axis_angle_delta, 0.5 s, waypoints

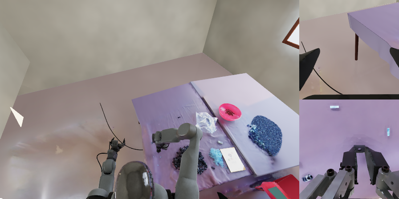R 456 -134 25, 0 0 -100, -100 9 0, 15. L 539 230 172, 95 -11 -29, -12 -99 -2, 98. Camera -84 -57 1348, 68 0 -73, -3 -100 -2

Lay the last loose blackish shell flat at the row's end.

right position: 1.5 1.6 1.9; rotation: 0.00 0.00 -1.00 25.5; gripper: 0.0
